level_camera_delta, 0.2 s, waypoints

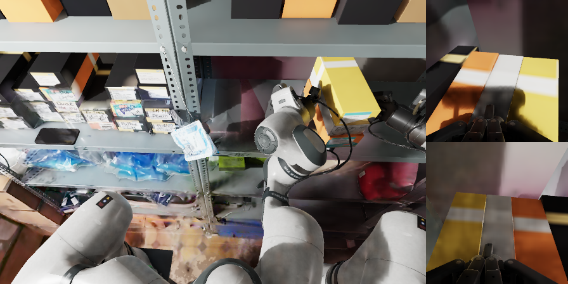R 459 638 604, -68 5 73, 9 100 2, 0. L 325 644 599, 61 35 71, 18 -93 31, 0. Camera 806, -2 83 56, 100 3 0

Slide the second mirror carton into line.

R502501500500500500500 L498500500500501500499
